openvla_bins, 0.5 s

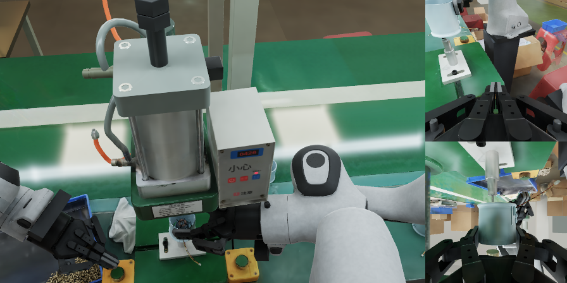R -55 152 738, -96 7 27, -14 74 -66, 48. L -207 238 756, 80 55 22, -31 71 -63, 1. Camera 844, 0 -67 -75

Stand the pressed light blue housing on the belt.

170 130 130 129 140 141 23 128 128 128 128 128 128 0
